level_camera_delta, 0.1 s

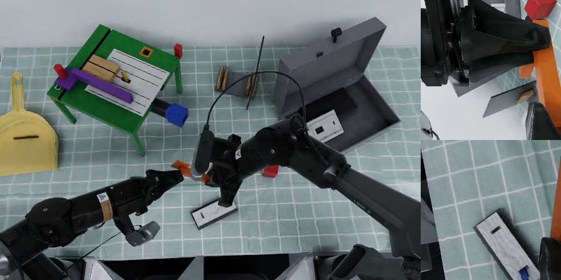R 24 681 185, -44 90 -4, 16 12 98, 14. L -54 650 174, 80 41 43, -43 90 -5, 30. Camera 847, 3 93 37, 100 -3 0

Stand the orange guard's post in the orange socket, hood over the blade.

R500500500500500500486 L506502503500500500501
